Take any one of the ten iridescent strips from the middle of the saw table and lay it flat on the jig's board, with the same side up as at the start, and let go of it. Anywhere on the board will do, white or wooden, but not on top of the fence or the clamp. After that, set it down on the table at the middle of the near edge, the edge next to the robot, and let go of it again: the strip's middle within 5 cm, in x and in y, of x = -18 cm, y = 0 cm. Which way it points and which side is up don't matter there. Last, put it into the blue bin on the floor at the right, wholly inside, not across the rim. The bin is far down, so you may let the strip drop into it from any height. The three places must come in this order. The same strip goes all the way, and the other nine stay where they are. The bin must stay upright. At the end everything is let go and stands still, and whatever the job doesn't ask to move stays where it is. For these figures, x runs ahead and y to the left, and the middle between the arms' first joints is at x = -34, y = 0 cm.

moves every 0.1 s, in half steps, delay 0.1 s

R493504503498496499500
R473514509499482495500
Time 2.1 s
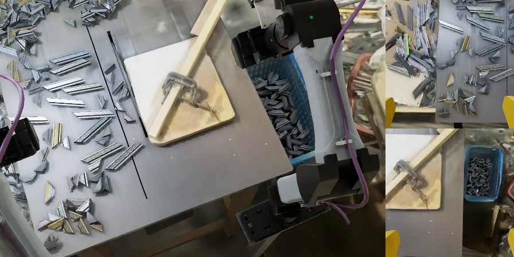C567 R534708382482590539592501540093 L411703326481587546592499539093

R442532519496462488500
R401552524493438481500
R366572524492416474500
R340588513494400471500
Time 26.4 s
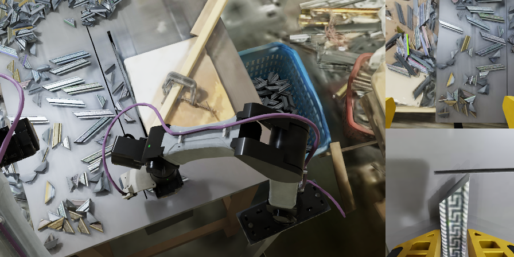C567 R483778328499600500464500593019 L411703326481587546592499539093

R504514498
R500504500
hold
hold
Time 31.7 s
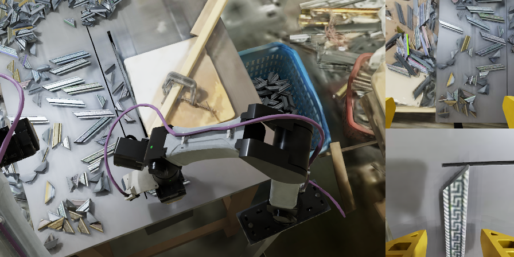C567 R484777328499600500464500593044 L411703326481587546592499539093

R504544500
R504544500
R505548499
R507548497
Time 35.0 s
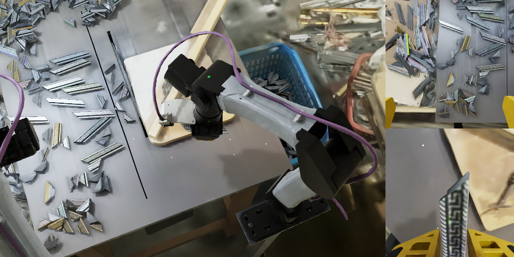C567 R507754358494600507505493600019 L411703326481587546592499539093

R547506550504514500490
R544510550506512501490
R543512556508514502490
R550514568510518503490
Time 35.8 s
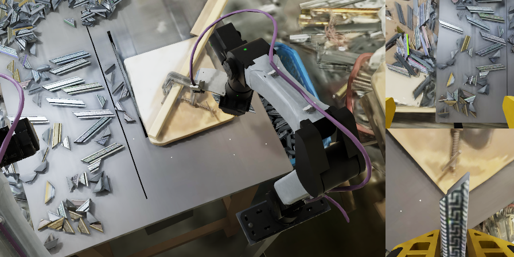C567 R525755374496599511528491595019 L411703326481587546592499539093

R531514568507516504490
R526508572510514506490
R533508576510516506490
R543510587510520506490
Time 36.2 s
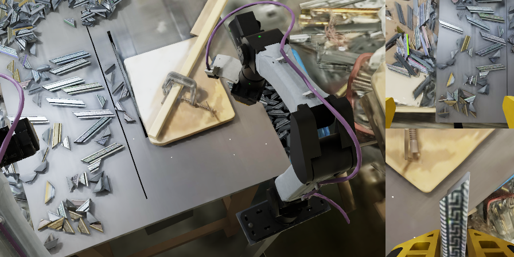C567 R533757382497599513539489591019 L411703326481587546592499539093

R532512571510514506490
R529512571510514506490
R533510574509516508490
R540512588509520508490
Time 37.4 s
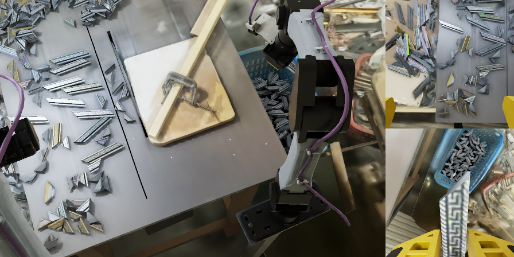C567 R554762409500598519566486573019 L411703326481587546592499539093

R534538567509522508490
R534540567512522507490
R532546571512524507490
R540556580514528508490
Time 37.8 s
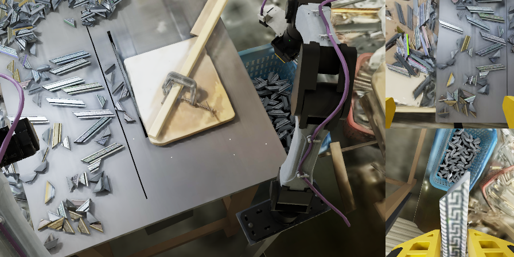C567 R561767417501598521574485565019 L411703326481587546592499539093

R531550568512524507490
R532554564512524507490
R531556565512526507490
R537566574515528507490
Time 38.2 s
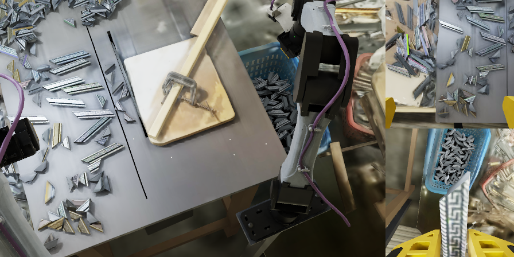C567 R567774424502597523582485556019 L411703326481587546592499539093

R531558561512524507490
R533562557510524506490
R535562566513526506490
R540570573515530507490
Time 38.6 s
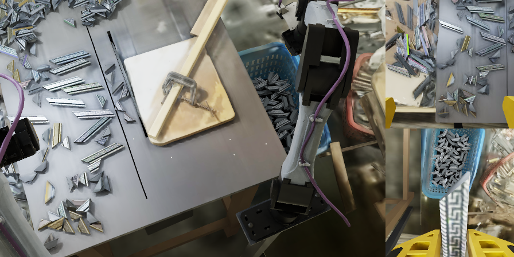C567 R572783431503597524588486545019 L411703326481587546592499539093

R533562557511526505490
R535564554511526505490
R537566558511528505490
R542572565512528503490
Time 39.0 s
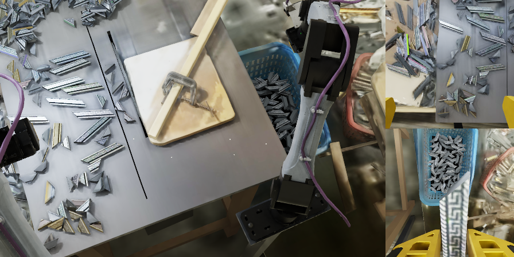C567 R576791438504596526593486534019 L411703326481587546592499539093

R539566552511526502490
R535560542508518502490
R530552539509514501490
R528548543509510501490
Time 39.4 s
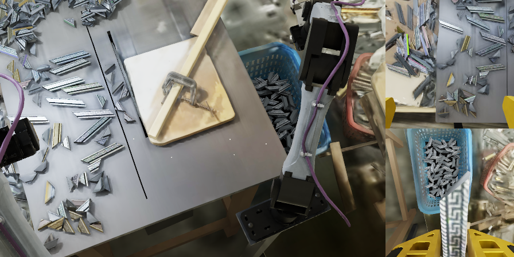C567 R581799444505596528596487526019 L411703326481587546592499539093

R524548533506508501490
R521546527504506500490
R518544520503506499490
R517540515
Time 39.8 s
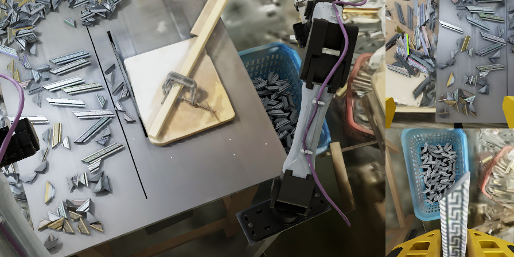C567 R584802448506595530596487523019 L411703326481587546592499539093

R515540514
R516542512
R517544510
R516542505
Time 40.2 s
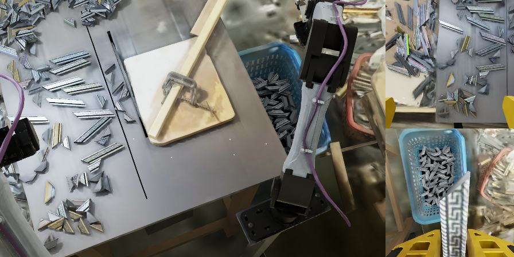C567 R585804451507595531596486523019 L411703326481587546592499539093

R510538499
R508534495
R505532496
R507532497
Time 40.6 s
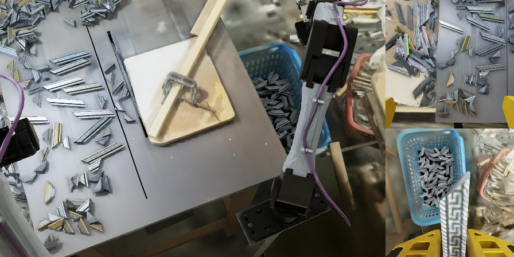C567 R586804451507595531596486522019 L411703326481587546592499539093

R507532497
R505532496
R506534494
R506534494
R506534494
R506534494
R506534494
R506534494
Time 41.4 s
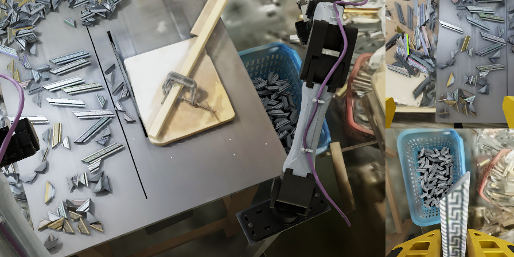C567 R586805451507595531596486522019 L411703326481587546592499539093

R506530494
R504516500
R503502507
R502494508
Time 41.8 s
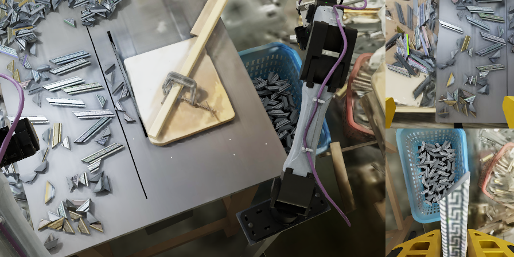C567 R586809450506596528597487522019 L411703326481587546592499539093

R502494508
R501494510
R501494510
R501494510
R501494510
R501494510
R501494510
R501494510
R502494508
R502496508504502500540
R500496507504502500540
R500496507504500500531
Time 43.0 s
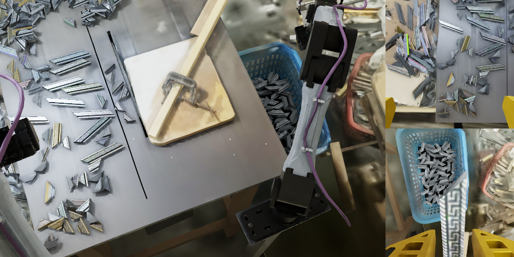C567 R586809450506596529597487521057 L411703326481587546592499539093

R501496505
R500496504
R501496503
R501498503
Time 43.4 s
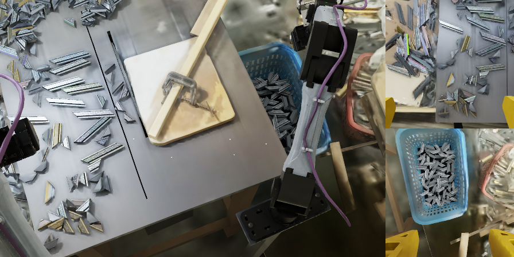C567 R586809450507595529597487521059 L411703326481587546592499539093

R497454489
R494412475
R494414475
R498414492505500499500
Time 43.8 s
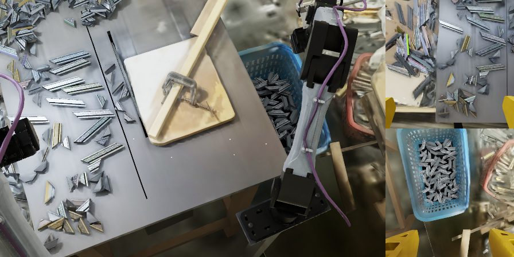C567 R585806447506596527597488521059 L411703326481587546592499539093

R502434504508500498500
R499460495
R498470492
R498470492
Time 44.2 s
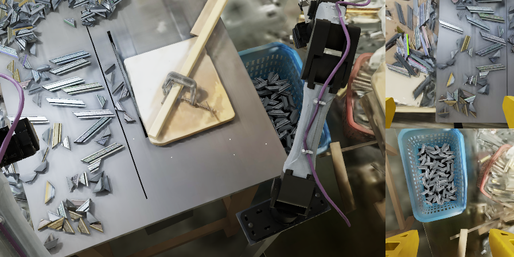C567 R586802448507595530597487521059 L411703326481587546592499539093

R498470492
R498470492
R498470492
R497468493
R497468493
R499468497
R499470497
R499470497
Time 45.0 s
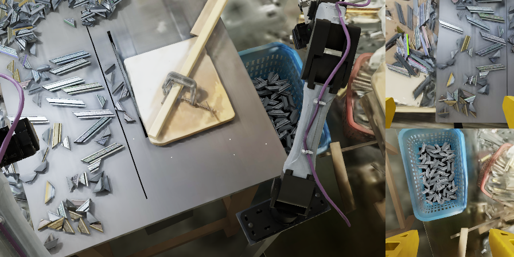C567 R586802447507595529597487521059 L411703326481587546592499539093

R499470497
R498470499
R498470499
R498470499
R498470499
R498470499
R500472500
R500482500
R499496495
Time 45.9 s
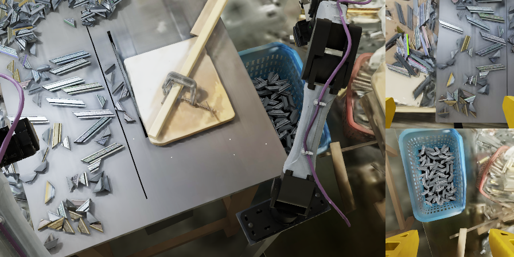C567 R586797448507595532597486521059 L411703326481587546592499539093

R498506492
R498508492
R499506495
R499506495
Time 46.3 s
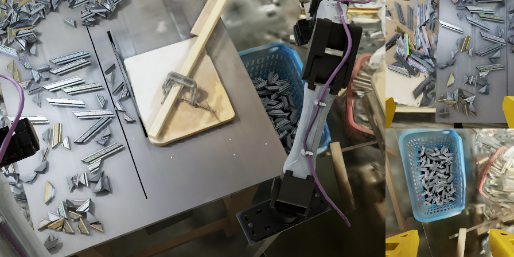C567 R586797448507595531597486521059 L411703326481587546592499539093

R499506495
R499506495
R499506495
R499506495
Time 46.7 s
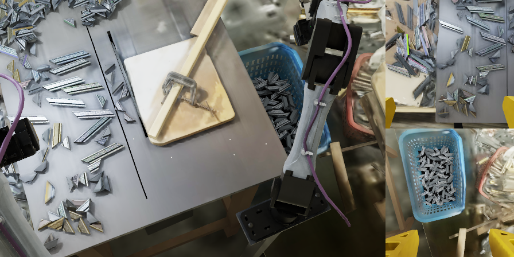C567 R586797448507595531597486521059 L411703326481587546592499539093

R499506495
R500504496
R499504497
R499504497
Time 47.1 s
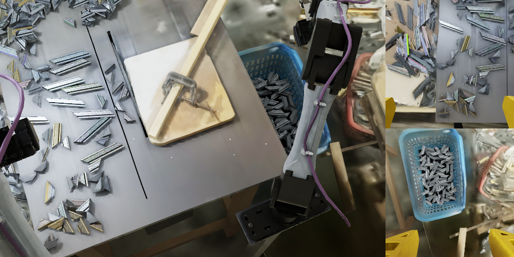C567 R586798447507595531597486521059 L411703326481587546592499539093

hold
hold
hold
hold
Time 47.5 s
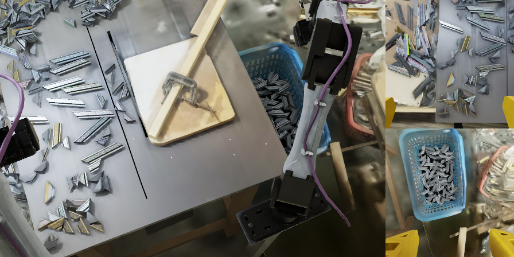C567 R586798447507595531597486521059 L411703326481587546592499539093

done
